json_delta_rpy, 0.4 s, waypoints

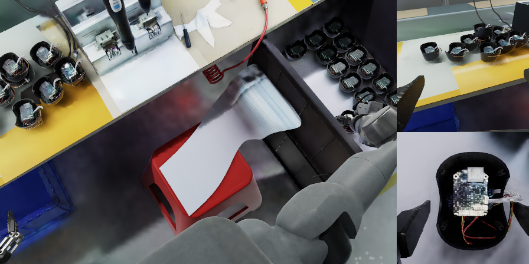R 182 -774 -336, 24 -26 -94, -74 -67 0, 87. L 419 337 175, 93 -26 -28, -26 -96 1, 100. Camera 73 -15 1089, 26 -17 -95, -55 -84 0

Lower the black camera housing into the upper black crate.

{"right": {"position": {"x": 1.2, "y": -3.2, "z": 101.5}, "rotation": {"roll": -0.1, "pitch": -0.1, "yaw": -0.1}}}
